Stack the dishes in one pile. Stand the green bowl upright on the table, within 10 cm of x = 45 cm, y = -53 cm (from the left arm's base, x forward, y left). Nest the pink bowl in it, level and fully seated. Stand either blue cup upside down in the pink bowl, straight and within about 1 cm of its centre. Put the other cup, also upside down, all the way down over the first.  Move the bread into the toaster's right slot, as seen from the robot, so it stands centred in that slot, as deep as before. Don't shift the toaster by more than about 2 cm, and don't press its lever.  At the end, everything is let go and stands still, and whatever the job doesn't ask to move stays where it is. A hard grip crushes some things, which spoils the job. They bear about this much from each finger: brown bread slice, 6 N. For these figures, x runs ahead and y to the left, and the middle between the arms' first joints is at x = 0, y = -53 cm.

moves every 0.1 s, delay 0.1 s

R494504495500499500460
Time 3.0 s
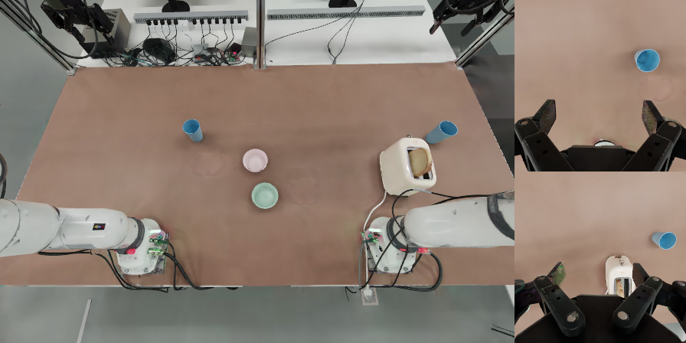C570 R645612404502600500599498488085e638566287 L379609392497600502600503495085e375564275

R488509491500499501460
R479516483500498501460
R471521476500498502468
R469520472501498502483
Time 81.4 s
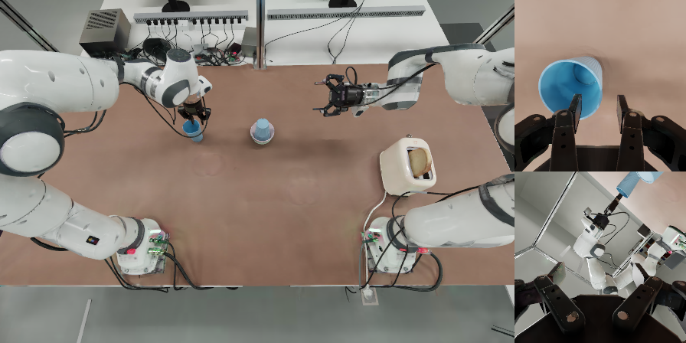C570 R550654383400500497502561421085e634571300 L428700384487599500599513503036e388571295

L499525502
L499528504
L498530505
L498530506
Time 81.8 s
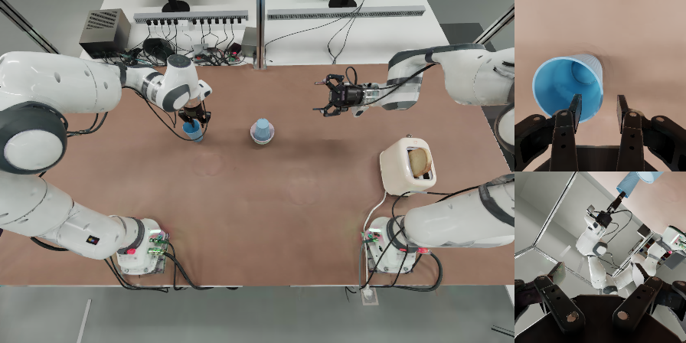C570 R550654383400500497502561421085e634571300 L428705383488599499599512503036e389572296

L497529507
L498522507
L498515508
L499509508
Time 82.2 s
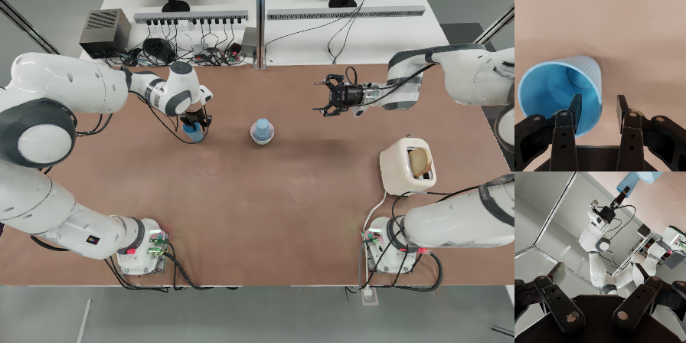C570 R550654383400500497502561421085e634571300 L427711383489599498599511502036e389574299

L499506508
L499505508501500502463
L499505508501500502463
L500505507501500502464
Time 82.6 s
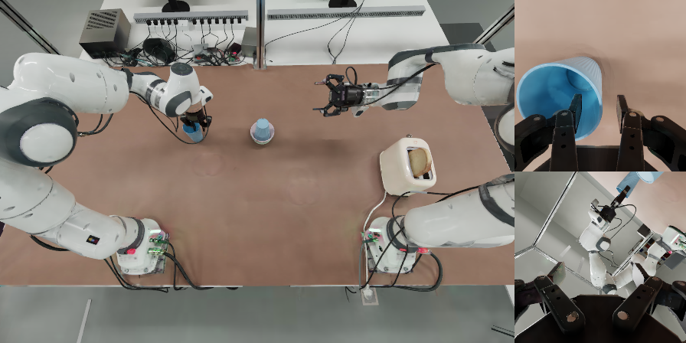C570 R550654383400500497502561421085e634571300 L427712383488599499599512502029e390574300

L501505506501499501479
L502503505501499501494
L503503503
L502503503
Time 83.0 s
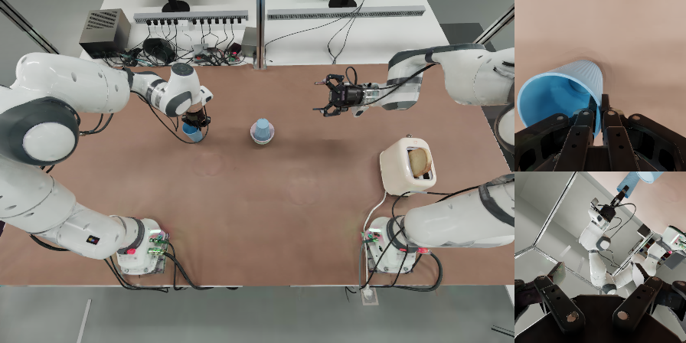C570 R550654383400500497502561421085e634571300 L426712384487599499599513503004e390575300

L502502502
L502502502
L502502502
L502502502
L502502502
L502494502
L502486502500500499496
L504471502500500495496
L506458499499500491496
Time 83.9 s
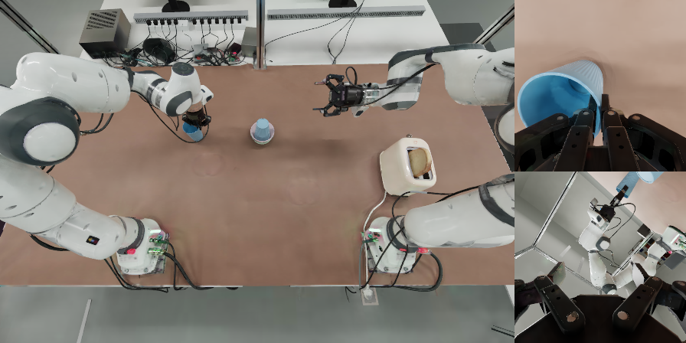C570 R550654383400500497502561421085e634571300 L427711385487599501599513503004e390574300

L504458495498501490496
L506452490498501485496
L511449485498501480496
L509459483498501484496
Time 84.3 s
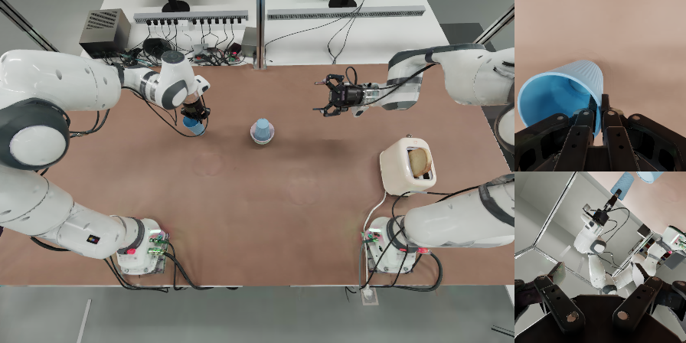C570 R550654383400500497502561421085e634571300 L430702389498600502600502504004e388572297

L512459481499502482496
L518458479499502480496
L516466480499502483496
L517464482499502482496
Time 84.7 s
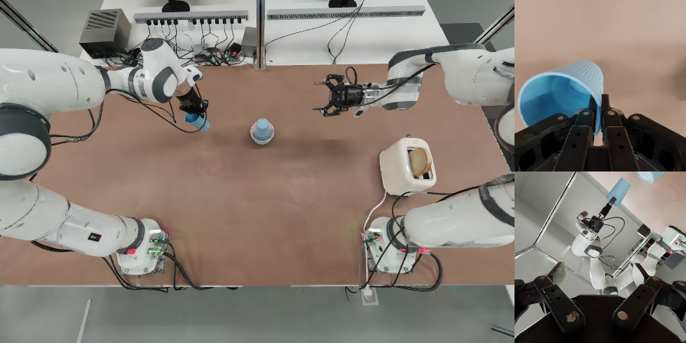C570 R550654383400500497502561421085e634571300 L435692388517599501599483504004e385569291

L522461482499502479496
L518468482499502483496
L520465481500502482496
L525462481500502479496
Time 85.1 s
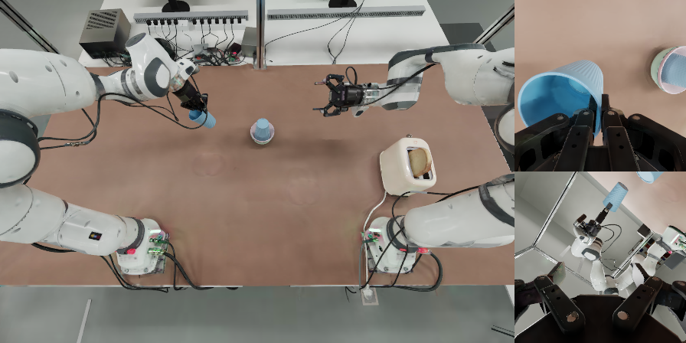C570 R550654383400500497502561421085e634571300 L442684388533594502594467504004e383567287

L520467481500502482496
L522465481500502481496
L526462481500502479496
L522468482500503482496
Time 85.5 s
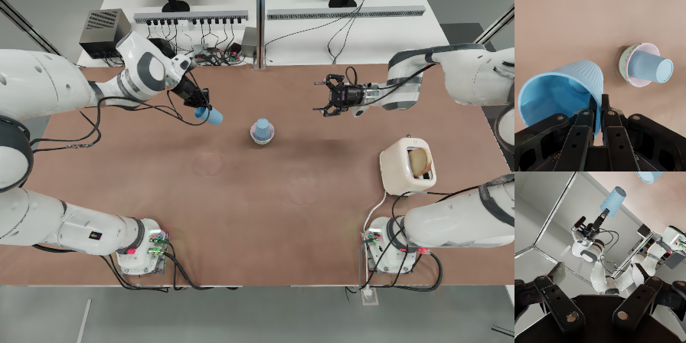C570 R550654383400500497502561421085e634571300 L449676387550587502587450504004e382566284

L525466483500503481496
L529462484501502478496
L524467485501502481496
L527464486501502480496
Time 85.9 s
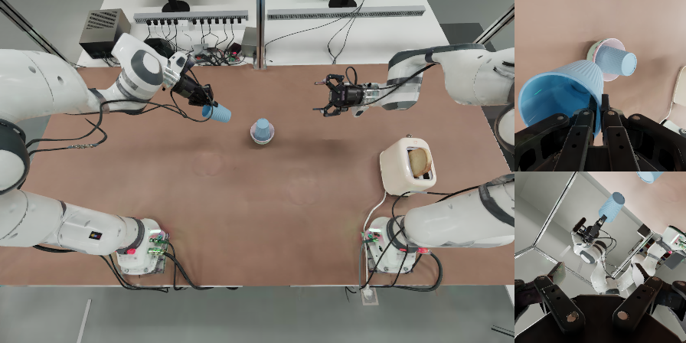C570 R550654383400500497502561421085e634571300 L457669386564577502577436504004e382566283

L532461486501502477496
L526465487502502481496
R492500499 L529464489502502479496
R484500499 L534461490502501477496
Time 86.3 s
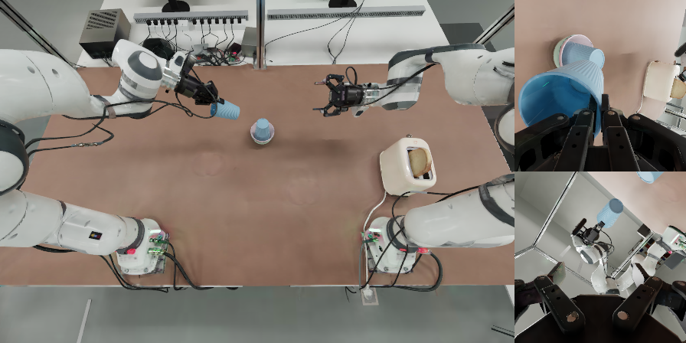C570 R550654383400500497502561421085e634571300 L465663384576564502564424504003e382566282

R485500499 L528466491502501480496
R475501499 L532467492503501479496
R467501500 L536467493503501477496
R471501501 L530473494502501480496
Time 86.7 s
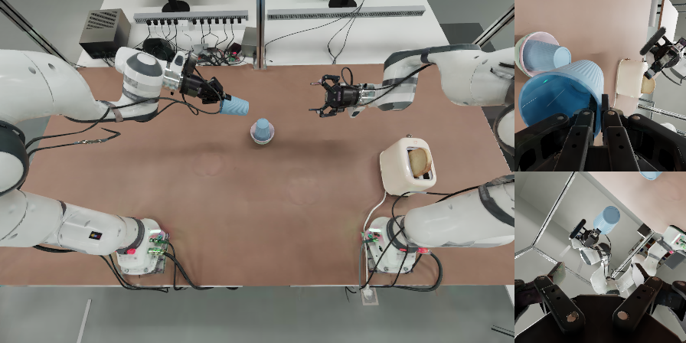C570 R545654383400500497502561421085e633571300 L473656383587549502549413504003e382566283

R467501501 L534475495502501479496
R466500504 L537474497502501478496
R471499506 L533475498503501480496
R471500507 L533479500503501483496
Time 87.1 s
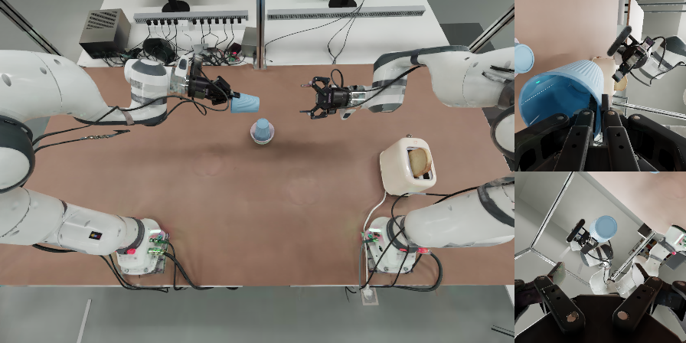C570 R535654381400500497502560420085e631571300 L483651381594533502533406503003e383567285

R473500508 L531481501503500484496
R475501509 L529481501503500486496
R477502509 L527482500503500487496
R480503510 L522482501503500489496
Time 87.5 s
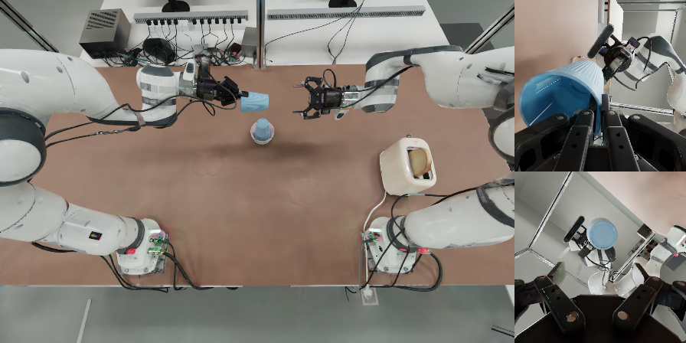C570 R529653380400501498503561421085e629571299 L490650381597522502522403503004e385569290

R482504511 L519483501503500491496
R483504511 L516484501503499492496
R483505512 L515484501503499493496
R483505512 L515484500503499494496
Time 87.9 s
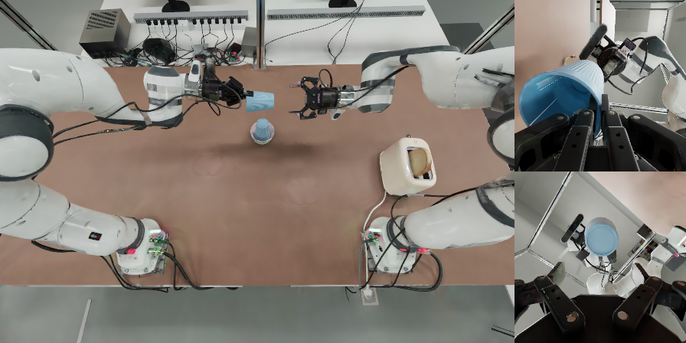C570 R525653379400501498503561421085e628571299 L495649381598518501518402503004e386570292

R482505511 L515485500503499494496
R484505511 L514485501503499495496
R487505511 L511486501503499495496
R490504512 L508487502503498495496
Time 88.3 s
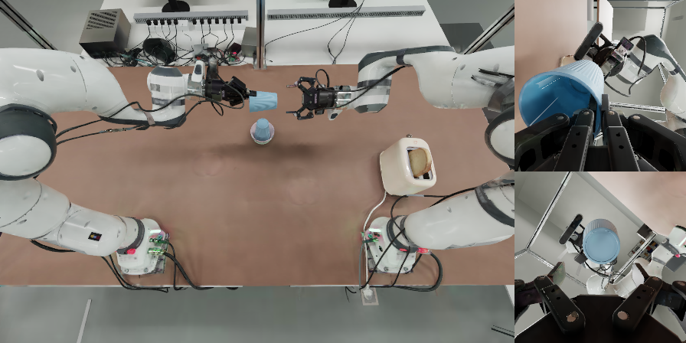C570 R523653379400501497503561421085e627572300 L497648381599517500517401503004e387570293

R491504512 L506487502502498495496
R492504512 L505487502503498496496
R493505510 L505487501503498496496
R494505507 L504489500502499497496
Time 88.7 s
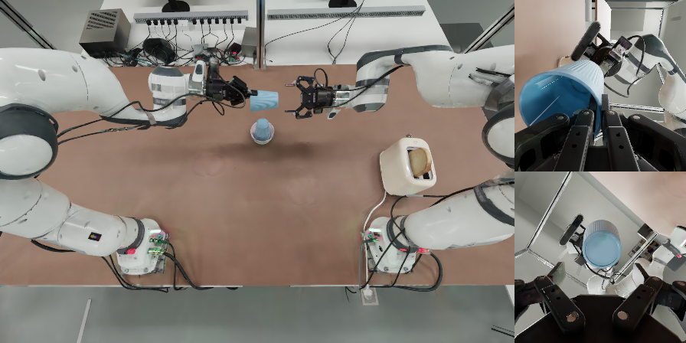C570 R521653380400501497502561421085e627572301 L498648381599515501515401502004e387571293

R497503504 L502492499
L500495499
R501498500 L498496500
R502497499 L498497499
